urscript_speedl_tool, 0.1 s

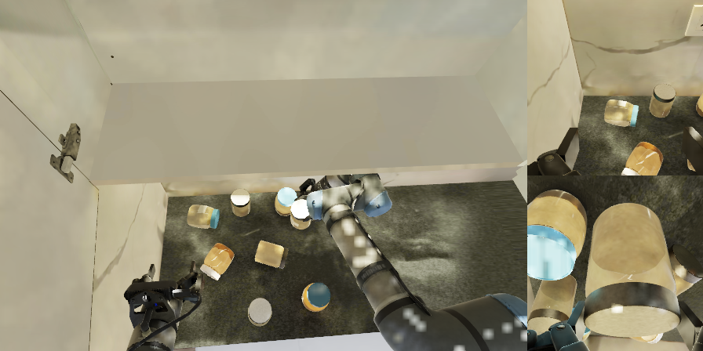R 164 924 414, -51 84 -18, 29 -2 -96, 75. L -188 690 164, -7 55 83, 100 0 8, 87. Camera 1109, 3 86 51, 100 -3 0

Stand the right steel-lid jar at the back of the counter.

speedl(in_tool([0.179, -0.100, -0.051, 0.72, -0.01, 1.00]), a=5) # right
rq_move(90) # right
speedl(in_tool([0.000, 0.000, 0.000, 0.00, 0.00, 0.00]), a=5) # left
rq_move(1) # left
